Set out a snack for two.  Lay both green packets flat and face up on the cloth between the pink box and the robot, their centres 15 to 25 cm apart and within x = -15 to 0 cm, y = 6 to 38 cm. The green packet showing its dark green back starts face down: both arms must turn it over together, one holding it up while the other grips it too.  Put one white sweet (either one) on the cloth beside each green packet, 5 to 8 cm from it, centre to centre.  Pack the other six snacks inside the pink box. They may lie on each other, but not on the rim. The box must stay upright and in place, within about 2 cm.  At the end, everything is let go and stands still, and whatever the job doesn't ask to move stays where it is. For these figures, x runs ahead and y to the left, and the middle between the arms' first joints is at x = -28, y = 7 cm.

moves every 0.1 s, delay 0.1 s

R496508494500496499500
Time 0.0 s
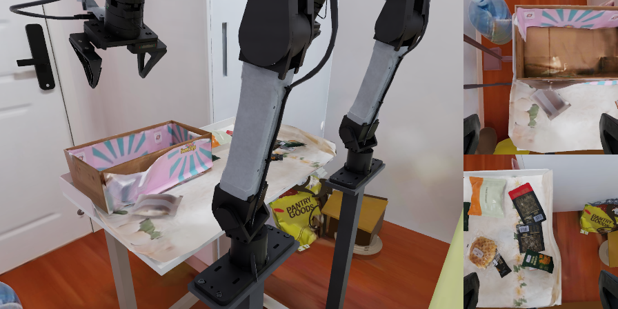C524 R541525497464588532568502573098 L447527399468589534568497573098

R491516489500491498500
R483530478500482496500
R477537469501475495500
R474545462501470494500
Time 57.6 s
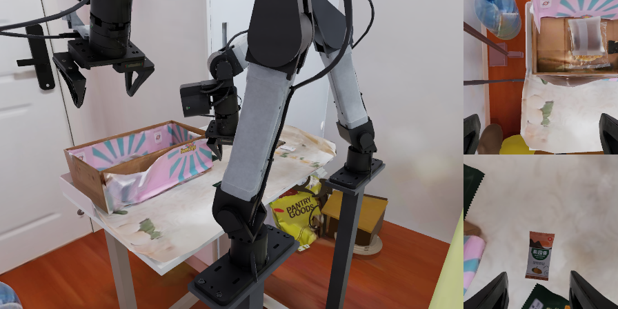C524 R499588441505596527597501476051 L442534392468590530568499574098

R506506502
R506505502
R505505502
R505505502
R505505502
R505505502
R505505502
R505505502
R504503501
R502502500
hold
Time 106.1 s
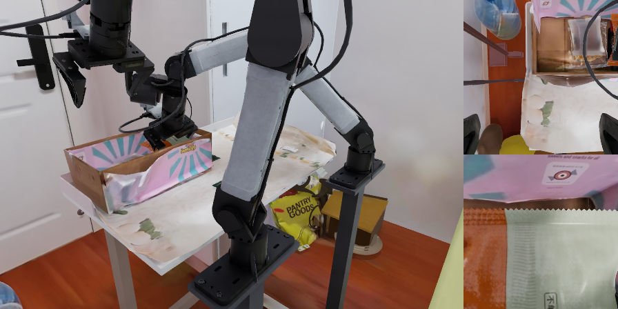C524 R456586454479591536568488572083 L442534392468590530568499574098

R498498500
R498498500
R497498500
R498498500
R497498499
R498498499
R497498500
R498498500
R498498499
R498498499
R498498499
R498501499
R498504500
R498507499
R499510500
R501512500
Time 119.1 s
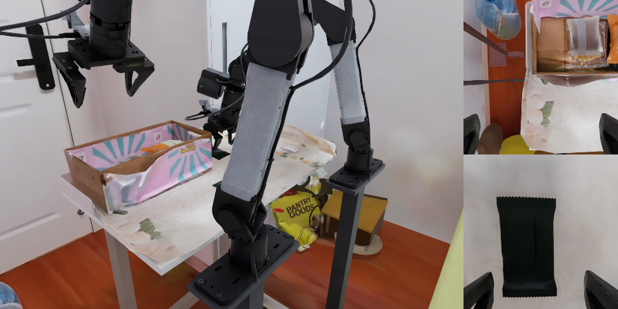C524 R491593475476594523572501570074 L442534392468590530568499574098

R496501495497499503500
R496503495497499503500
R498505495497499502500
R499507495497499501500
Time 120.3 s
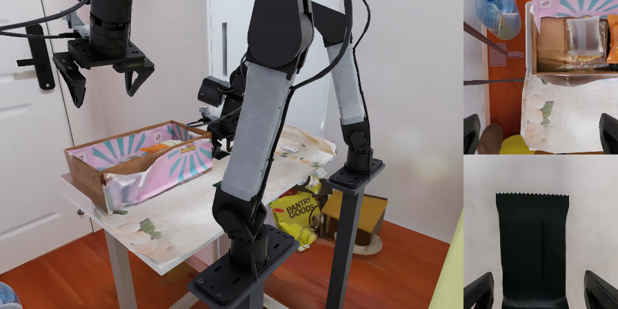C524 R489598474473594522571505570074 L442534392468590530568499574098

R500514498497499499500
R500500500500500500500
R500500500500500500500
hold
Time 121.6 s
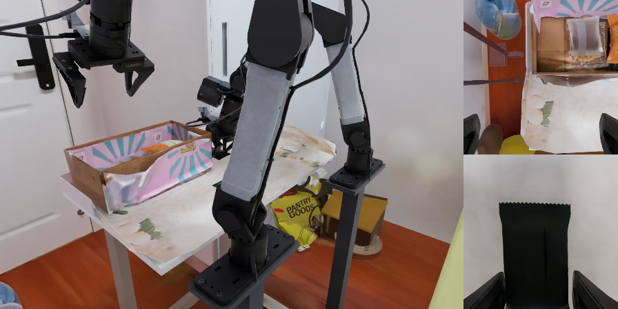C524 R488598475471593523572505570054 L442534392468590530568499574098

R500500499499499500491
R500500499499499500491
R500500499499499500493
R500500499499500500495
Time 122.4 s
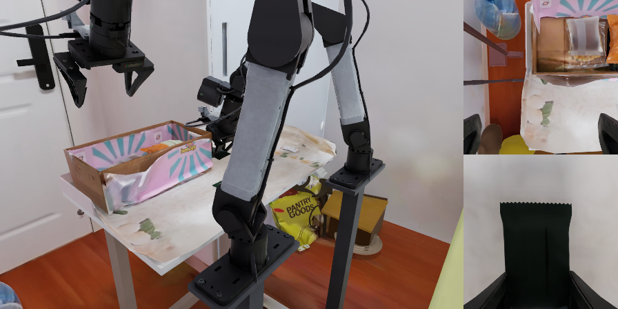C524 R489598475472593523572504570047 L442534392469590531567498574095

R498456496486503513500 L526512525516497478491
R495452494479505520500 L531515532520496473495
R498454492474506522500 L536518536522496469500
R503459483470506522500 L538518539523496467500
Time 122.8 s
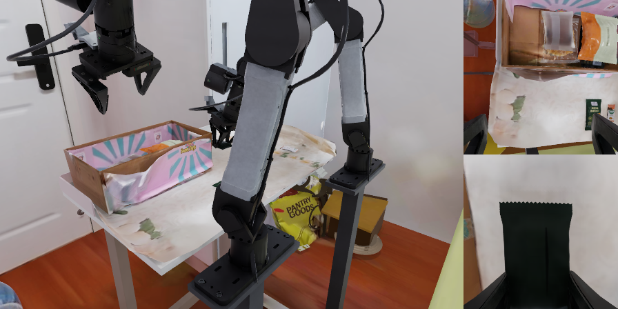C524 R491589473464593511573521566047 L449538397485590542562475574085

R505461476468505522500 L540516539524496466500
R507458470467504523500 L540514539524495466500
R508454466467504523500 L539511539525495467500
R510452463466504523500 L541508539525495467500
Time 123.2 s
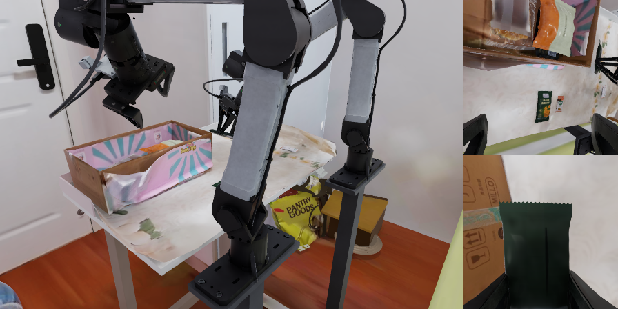C524 R494580468445583488569553549047 L460545407510580559545443569085

R512451461466505522500 L544505539525495467500
R515451458465505521500 L545503538523495468500
R517450456465504521500 L545502535521496468500
R516454460465504519500 L541501529517496469500
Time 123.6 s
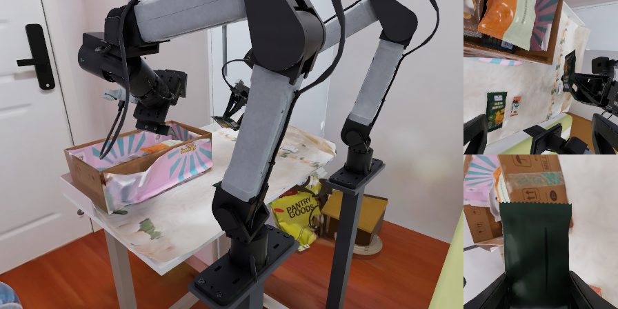C524 R497567457425559471554581525047 L471551420525559577525419554085

R515460464465504516500 L537500523514497469500
R512471470467503512500 L532500517510498470500
R509479475468502508500 L529501513508498471500
R506487480472501505500 L525501510506499473500
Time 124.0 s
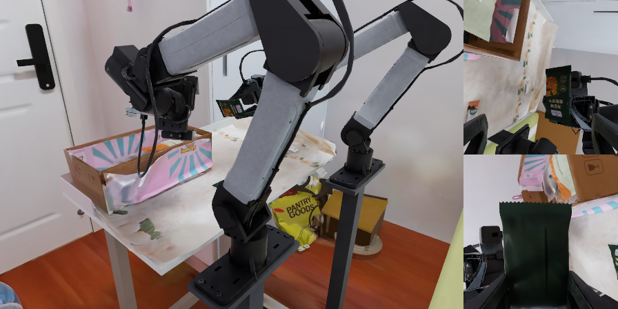C524 R500555448412528463531595498047 L479552429532538587507408538085

R504491484476500503500 L523502507504500474500
R503494489481500502500 L519503506503500475500
R502495492485500501500 L518504505503500477500
R498499492489500499500 L517504503501501478500
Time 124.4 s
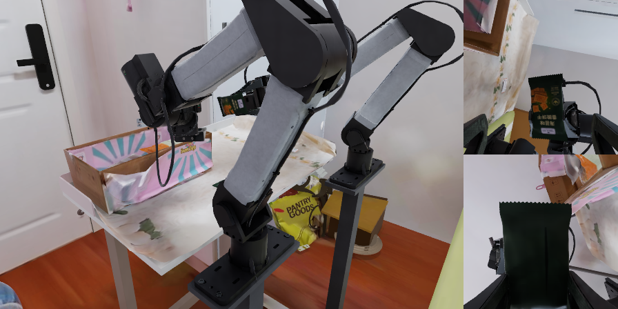C524 R501551444409512460522595479047 L482552433535523591493404527085

R494500492492500499500 L515505502500501479500
R494499495496501499500 L513505502499501483500
R496499500498502499500 L511508502497501484500
R498498502 L510509505496502487500
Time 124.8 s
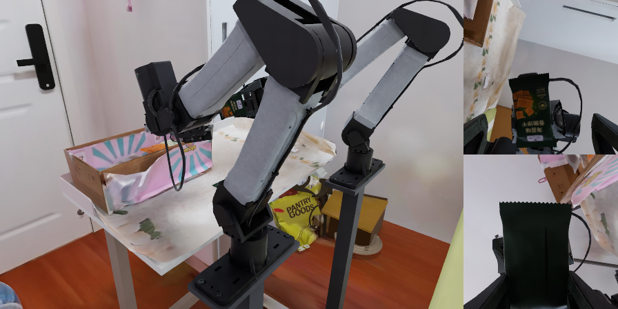C524 R500552441410509457523593472047 L485551435536513592481404521085

R498498502 L509509508496501491500
R498498501 L507509506497501494500
R499498501 L504508502497499496500
R499498501 L502508500497499496500
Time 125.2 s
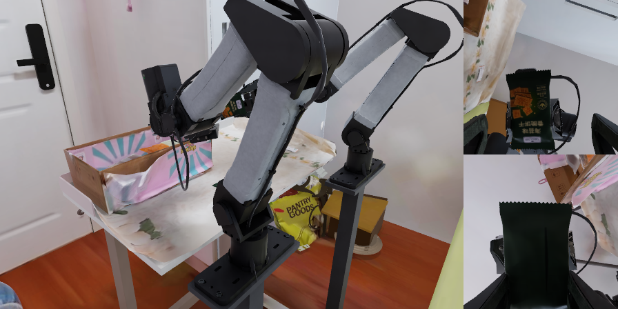C524 R500552442410510458523593471047 L488551437539512591475406523085

R499498501 L502507500498499497500
R499498501 L502507500
R499498501 L502507500
R499498501 L502507500
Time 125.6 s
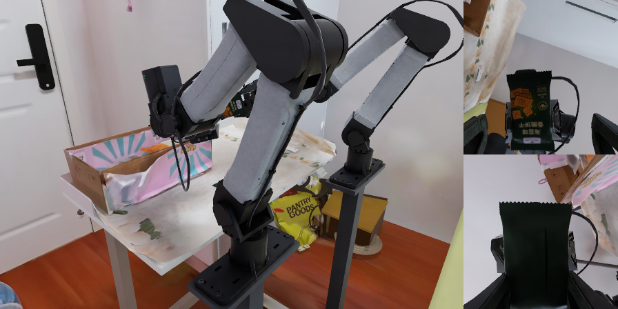C524 R500552442410510458523593471047 L487552437539511591474406523085

R499498501 L502507500
R499498500 L502507500
R499498500 L502507500
R500498500 L502507500
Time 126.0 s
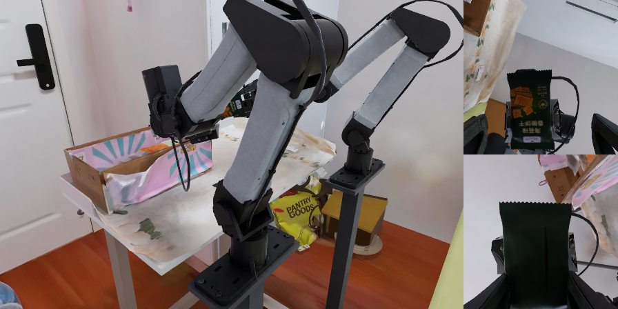C524 R499552442409510459523593471047 L488552437539512591473406523085

R500498500 L501506500
R500498500 L501503500
R500498500
R500497500
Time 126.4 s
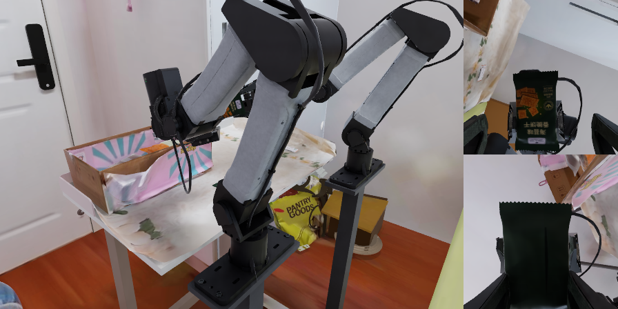C524 R499552442409510459523593471047 L488553437539512591472407524085

R500498500
R500498500
R500497500
R500498500
R500497500
R500498500
R500497500
R500497500
R500497500
R500498500
R500497500 L503501509
R500497500 L507503519
R500497500 L509507527
R500497500 L508509532497498498500
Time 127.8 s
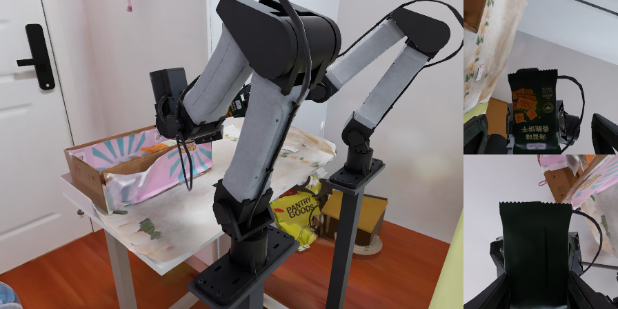C524 R499552442409510459523593471047 L491553440541511591474406523085

R500497500 L503506528497497498500
R500497500 L499500525499496499500
R500497500 L494492518502496501495
R500497500 L493491512502497501495
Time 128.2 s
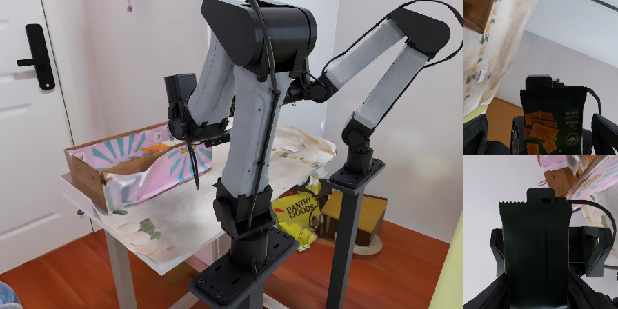C524 R499552442409510459523593471047 L495558447541514590472408527084

R500498500 L492491508502498501491
L494491507502499502491
L494490507502499502491
L494490507502499502491
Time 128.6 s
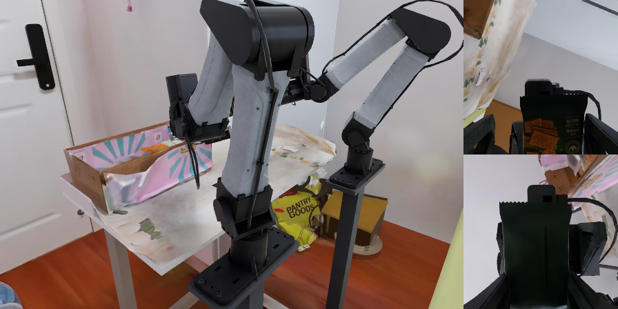C524 R499552442409510459523593471047 L495558447540514591471408527072

L495490507502499502491
L495492506502499501491
L496493506502500501491
R499498500 L496494505501500501491
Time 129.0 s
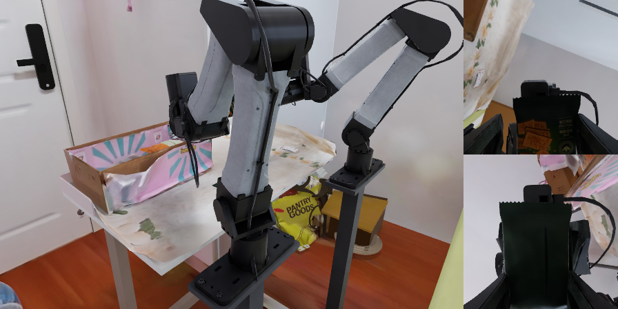C524 R499552442409510459523593470047 L494557448539514591472408526058

R499498500 L496495505500500501491
L497496504500500500491
R500498500 L497497504500500500491
R500498500 L498498503500500500492
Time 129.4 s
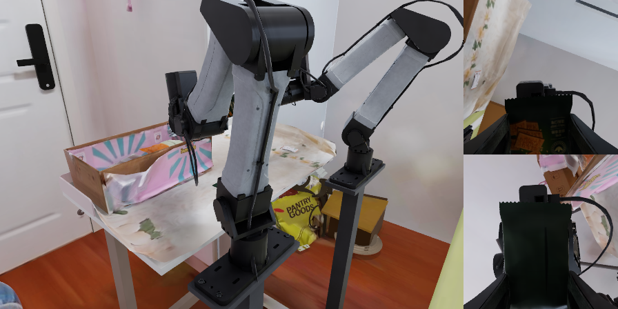C524 R499552442409510459524592470047 L494556448539513591472407525047

R500498500 L498498503500500500495
R500498500 L498498503500500500495
R499498500 L498498503500500500506
R499498500 L498498503
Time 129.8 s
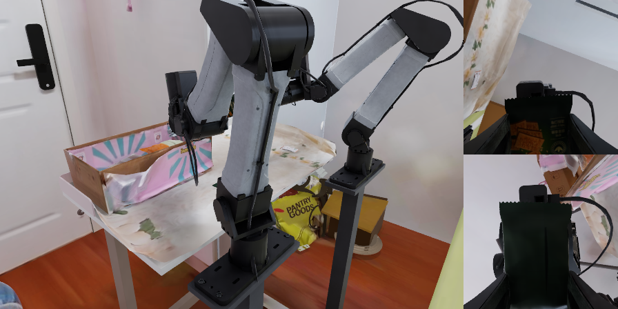C524 R499552442409510459524592470047 L494556448539513591472407525047

R499498500 L498498503
R500498500 L498498503
R500498500 L498498503
R500498500 L498498502
R500498499 L499498501
R500498499 L499498501
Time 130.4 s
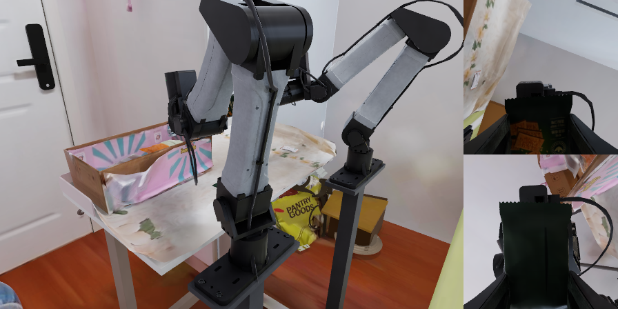C524 R499552442409510460523593470047 L494556449539513591472407525047

R500498499 L499498501
R500498499500499501533 L499498501
R500498499500499501533 L499498501
R500500499500499500517 L499498501
L499497501
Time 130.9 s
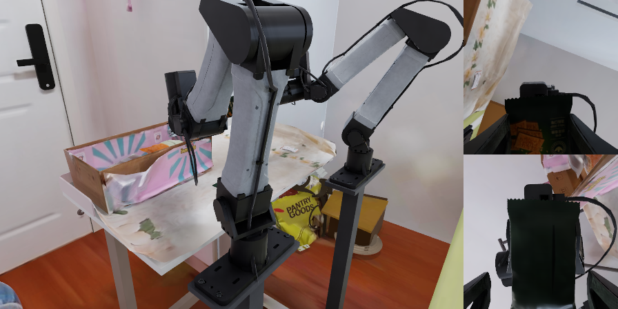C524 R499551442409509460522593471079 L494556449539514591472408526047

L499498501
L499497501
R511501504 L495496490
R521499509 L491494480
R525499511503498498500 L491492477500501504500
R524503508505496496500 L496493477500504508500
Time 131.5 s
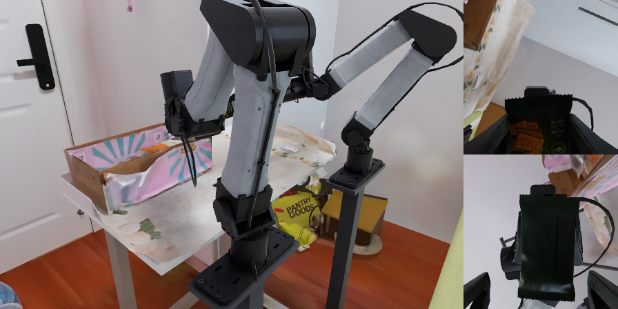C524 R502550444409509461522593470080 L491557447537516591469409528047

R518503505509494495500 L500494481499506512500
R512495504513493497500 L498489486501507516500
R509489506517493500495 L496487486502507520500
R509490509519493501495 L494489485502507521500
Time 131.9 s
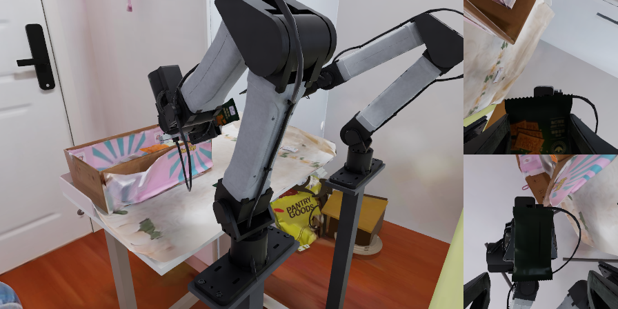C524 R509554446413523458537589474079 L490560440539528588472413540047

R510494512520493501491 L492492482502507522500
R510496514521492501491 L489494481503508522500
R511500517521492500491 L486497478502508523500
R513503519521491500491 L485499476502509524500
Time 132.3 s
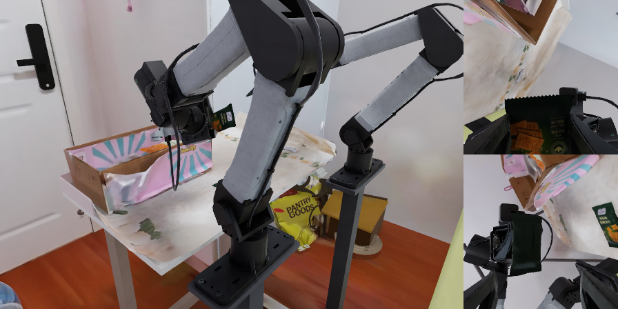C524 R514555448418537456546588487067 L488561433539541582484415550047

R514505522521491500491 L482503474501509524500
R515507524522491500491 L480508472500509525500
R517510528524490499492 L477513468496510529500
R520514531525490497500 L475516465492511532500
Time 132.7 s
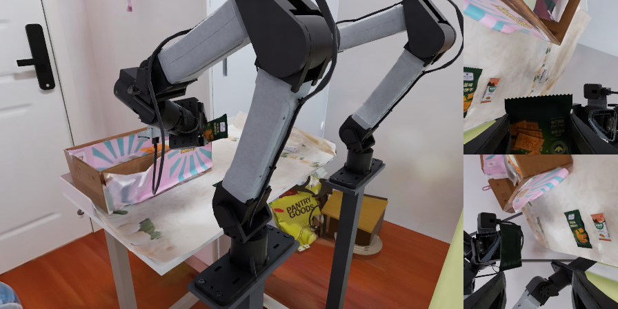C524 R520558453425549456554584502053 L483564423537553576498418557047

R523519535530488493500 L472519461488512535500
R526522537533487489500 L471522458485513536500
R530525540535486486500 L471526456482513536500
R534528541534486483500 L471529455481513535500
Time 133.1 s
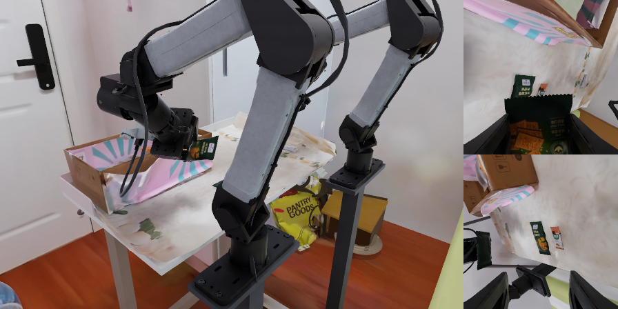C524 R528564462435566464561575528050 L476570411526572564525431567047

R535531541533487481500 L475531457480512533500
R536533541532488479500 L481535459478511531500
R532534537531489478500 L488539465478509527500
R531537532529490477500 L492540469478507524500
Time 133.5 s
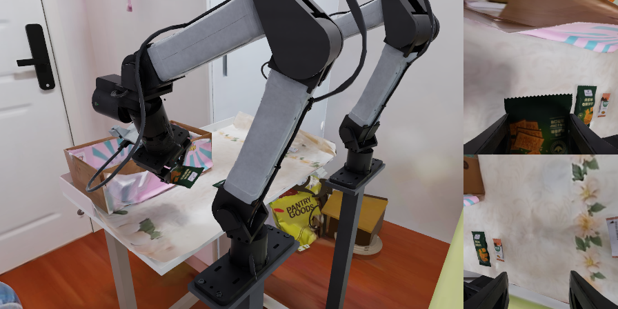C524 R536572474451586484566549558050 L467578400504588548553457574047

R528538521525491477500 L496540475479506522500
R524535514522492477500 L498540478479505520500
R518529509518495481500 L500537482482503516500
R516526507515497484500 L500534484485501513500
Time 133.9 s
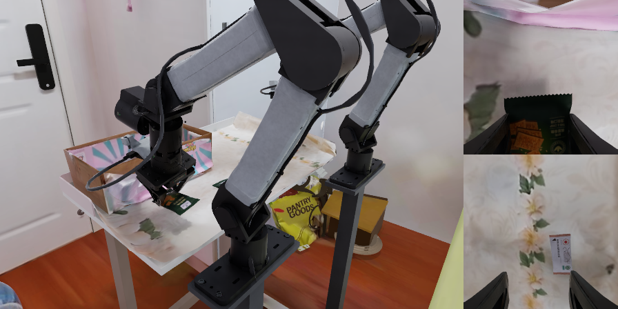C524 R541582482469595505564518574050 L464590395484593532566486573047

R513523505509500488500 L501527486490499508500
R511520503505501492500 L502523488494498503500
R510515501501502494500 L503517490496498500500
R510513497499502495500 L506513491497498499500
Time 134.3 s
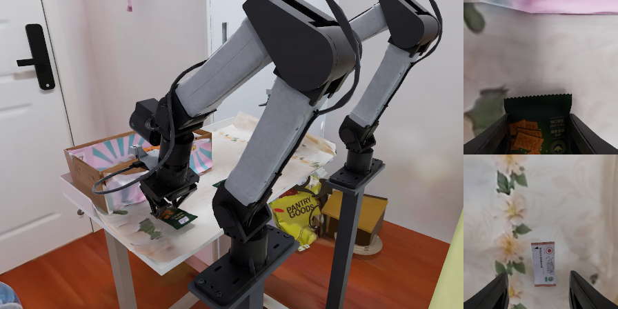C524 R542587484476596515563504578050 L463596394476594525568498573047

R508510497498502496500 L505509493
R507509496498502496500 L505508494
R507508496498502496500 L505507495
R507508496498502496500 L505507495
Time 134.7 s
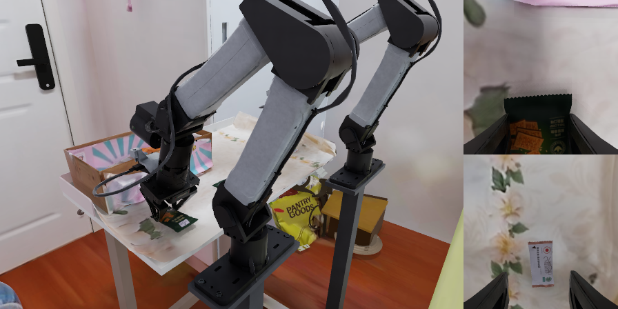C524 R543588484477596515563503578050 L463597393476594524568499574047

R507508496498502496500 L505507495
R507508496498502497500 L505507495
R507508496498502497500 L505507495
R507508496498502497500 L505507495
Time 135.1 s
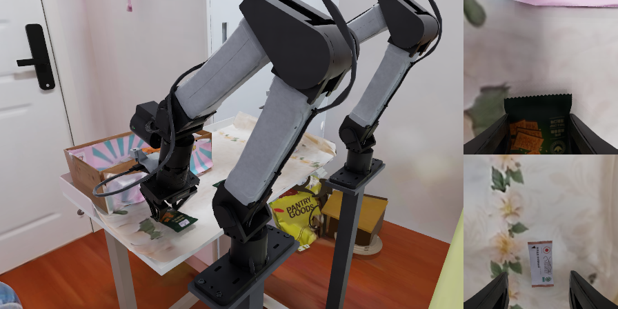C524 R543588484477596516563502578050 L463597393476594524568499574047

R507508496498502497500 L505506495
R507508496498502497500 L505505495
R507508496498502497500 L504505496
R505506497498502497500 L504505496
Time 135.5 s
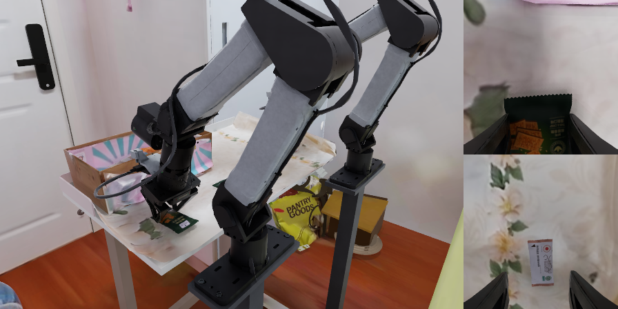C524 R543589484478596515563502578050 L464598393475594524567499574047

R503504499 L504505496
R502503499 L504505496
R502502499 L504505496
R501501499 L504505496
